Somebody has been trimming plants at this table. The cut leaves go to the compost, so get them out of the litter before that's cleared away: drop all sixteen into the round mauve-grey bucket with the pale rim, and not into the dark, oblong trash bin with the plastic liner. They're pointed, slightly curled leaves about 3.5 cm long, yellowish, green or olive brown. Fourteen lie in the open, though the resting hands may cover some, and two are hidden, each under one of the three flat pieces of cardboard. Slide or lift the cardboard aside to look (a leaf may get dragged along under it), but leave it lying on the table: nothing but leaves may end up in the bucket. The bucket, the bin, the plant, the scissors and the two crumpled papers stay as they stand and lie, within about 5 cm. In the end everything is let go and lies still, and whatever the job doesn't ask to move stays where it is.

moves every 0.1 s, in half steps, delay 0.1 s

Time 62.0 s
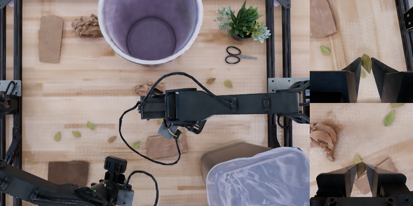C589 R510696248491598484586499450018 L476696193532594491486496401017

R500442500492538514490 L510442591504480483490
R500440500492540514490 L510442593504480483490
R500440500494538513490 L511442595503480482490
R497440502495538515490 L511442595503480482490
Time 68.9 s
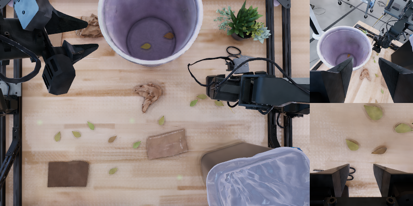C589 R562705274493593535400495493043 L471610282576562519544472414043

R522518500
R510508501
R500502500
hold
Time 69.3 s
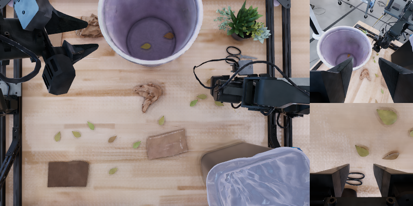C589 R566708274495593536400496497043 L471610282576562519544472414043

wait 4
L501502497
L506516487495500503500
L511534472487500506500
L515552457479498508500
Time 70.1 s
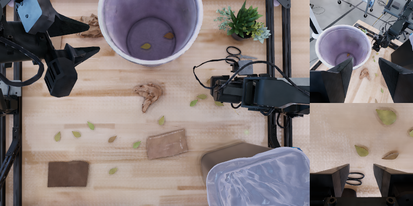C589 R566708274495593536400496496043 L472612280575564517544472415043

L518568443475498513500
L516580428472496515500
L510594415471496518500
L500606407469492522500
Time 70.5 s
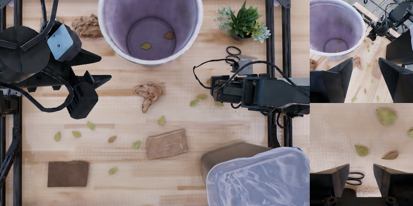C589 R566708274495593536400496496043 L475626268568573508549462421043

L489616400469490527500
L473624398472488527500
L459630398476486529500
L444632401478486533500
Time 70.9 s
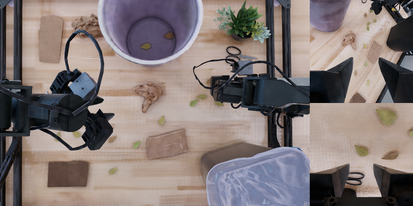C589 R566708274495593536400496496043 L471649248554584497562459433043

L428632409484484534500
L416628421489482531500
L406624434493482530500
L398618448498482530500
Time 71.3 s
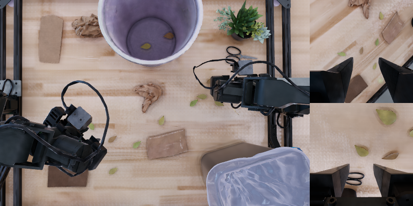C589 R566708274495593536400496496043 L455675230534594495577469445043

L395610462503482527500
L396598478507482522500
L404586490507484519500
L413574501508486516500
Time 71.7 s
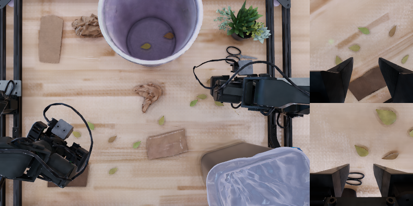C589 R566708274495593536400496496043 L434696224518598501587484454043

L423562506509488514500
L440546510508490509500
L455532512508492505500
L474518507504496502500
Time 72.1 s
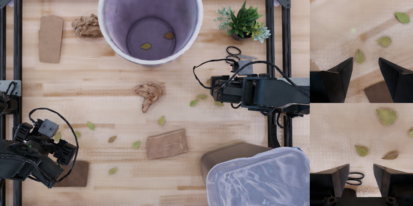C589 R566708274495593536400496496043 L420706226510599508592494460043

L489508502
hold
hold
hold
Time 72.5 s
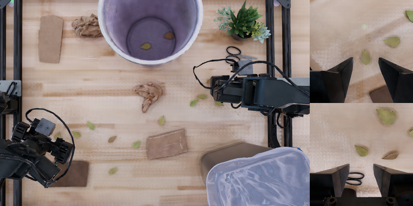C589 R566708274495593536400496496043 L418708226510599510592495461043

hold
R503504501 L500504500
R500506500 L502506499
R500510500 L501508497
R500510500 L501510497
R500510500 L501510497
R500510500 L501510497
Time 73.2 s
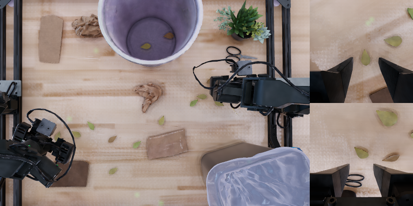C589 R566710274495593536400496496043 L418710226509599510592495461043

R500512500 L501510497
R500512500 L501510497
R500510500 L501508497
R502510499 L499508498
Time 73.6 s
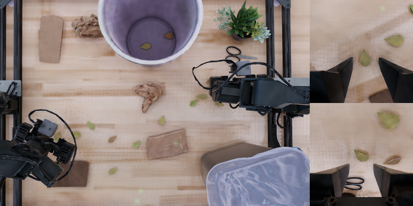C589 R566712274495593536400496496043 L418712225509599510592495461043

R500510500 L499510498
R500508500 L499508498
R500506500 L499508498
R502508499 L500508500
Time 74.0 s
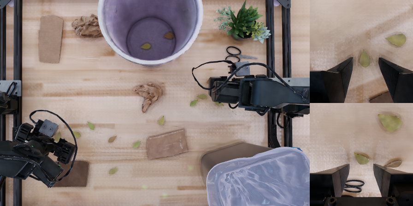C589 R566714274495593536400496496043 L418713225509599510592495461043

R502510499 L500508500
R500508500 L500508500
R500508500 L500510500
R500500500 L500500500
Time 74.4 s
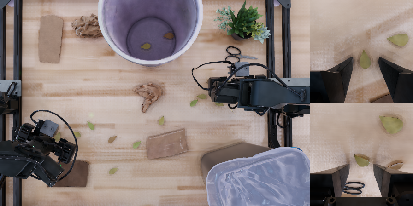C589 R566715274495593537400496496043 L418715225510599510592495461043

R500500500 L500500500
R497500499 L500500500
R500498500 L500498500
hold
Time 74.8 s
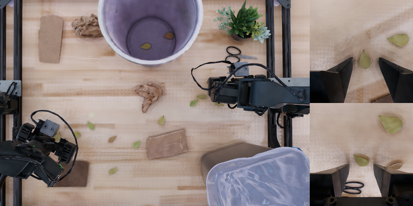C589 R566715274495593537400496496044 L418715225509599510592495461044

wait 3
L500502500
L498506501
L498510501
L500500500
